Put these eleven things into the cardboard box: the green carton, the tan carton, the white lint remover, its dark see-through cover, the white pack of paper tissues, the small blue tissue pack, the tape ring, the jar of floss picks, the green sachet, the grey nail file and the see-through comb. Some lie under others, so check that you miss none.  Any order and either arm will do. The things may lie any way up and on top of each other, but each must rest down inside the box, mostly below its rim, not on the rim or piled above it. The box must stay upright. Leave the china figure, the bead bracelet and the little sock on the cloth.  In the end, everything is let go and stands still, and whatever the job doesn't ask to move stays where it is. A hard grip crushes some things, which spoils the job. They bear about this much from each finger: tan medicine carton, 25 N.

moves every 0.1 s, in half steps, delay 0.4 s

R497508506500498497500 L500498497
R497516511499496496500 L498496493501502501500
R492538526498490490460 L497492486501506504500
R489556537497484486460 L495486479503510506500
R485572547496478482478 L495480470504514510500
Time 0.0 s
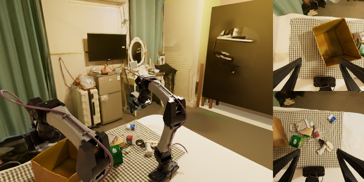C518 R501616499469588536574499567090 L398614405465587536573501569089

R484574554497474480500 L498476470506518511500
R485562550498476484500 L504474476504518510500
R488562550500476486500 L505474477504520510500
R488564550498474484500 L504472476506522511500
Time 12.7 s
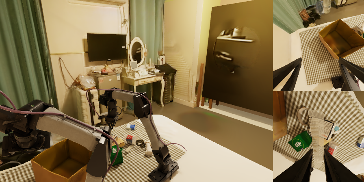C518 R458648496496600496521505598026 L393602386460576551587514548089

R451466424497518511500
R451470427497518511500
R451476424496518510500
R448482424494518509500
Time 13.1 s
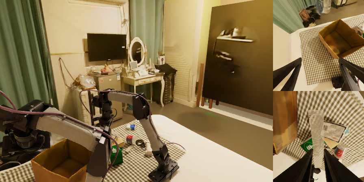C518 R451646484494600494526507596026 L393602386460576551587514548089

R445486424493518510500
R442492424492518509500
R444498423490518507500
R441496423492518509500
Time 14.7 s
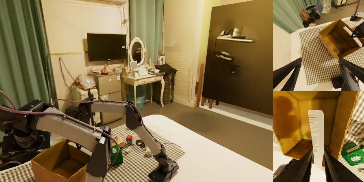C518 R423645439481597487541520589026 L393602386460576551587514548089

R481564490500504492500
R487570493500502489500
R490560493500502492500
R493570493501502493500
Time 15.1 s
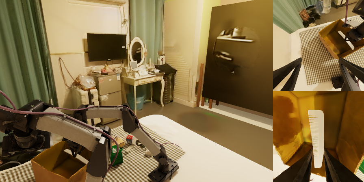C518 R419654434484598486545520587026 L393602386460576551587514548089

R493574493501502493500
R491560494
R487562493
R490560493
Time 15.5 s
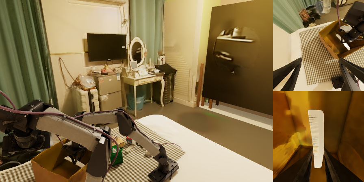C518 R418665434491599486547517586026 L393602386460576551587514548089

R490556493
R487550493
R484542493
R486536495
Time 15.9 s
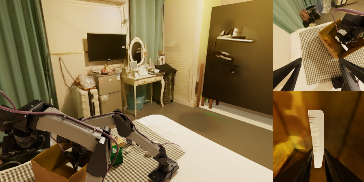C518 R419675434495599485548515586026 L393602386460576551587514548089

R489532494
R491530494
R491528494
R494528494
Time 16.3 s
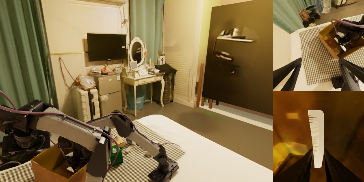C518 R419682434495599485548515586026 L393602386460576551587514548089

R494528494
R496524496
R494518494
R497512494
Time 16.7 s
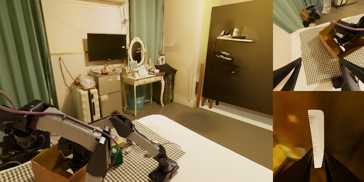C518 R418685434494599485548516586026 L393602386460576551587514548089

R497512494
R497512494
R497512494
R497510494
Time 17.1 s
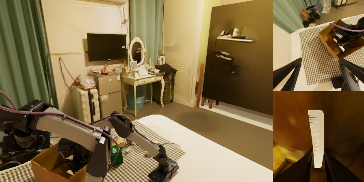C518 R418687434494599485548516586026 L393602386460576551587514548089

R497508494
R497510494
R497508494
R497508494
R497508494500498500514
R497508494500498500512
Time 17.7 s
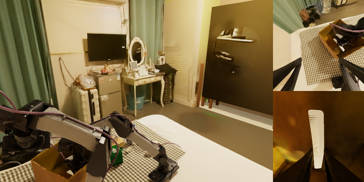C518 R418687434494599486548515586026 L393602386460576551587514548089

R500510497501500499507
R503510503
R501510504
R503510503
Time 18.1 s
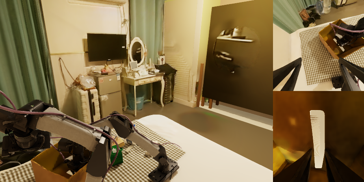C518 R417687433493599486548516586035 L393602386460576551587514548089

R503504503
R503496503
R503478503
R503460503
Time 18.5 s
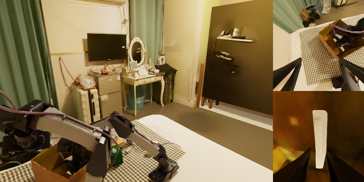C518 R417687432493599486548516586038 L393602386460576551587514548089

R500432503
R503408503
R506390503500500503500
R513384504500500503500
R517370503499500510500
R514350503497500517500
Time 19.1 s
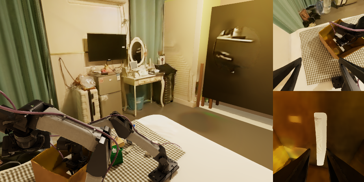C518 R416683432492599486548516586038 L393602386460576551587514548089

R517336505499502524500
R514328508499504530500
R529346517500508525522
R540368522502512516522
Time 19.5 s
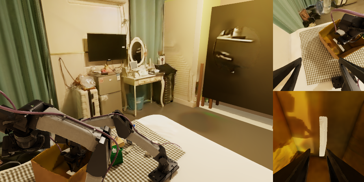C518 R415672432491599486548517586038 L393602386460576551587514548089

R561404532504516501511
R581434540506520489500
R595452551508524480500
R603458558510526479500
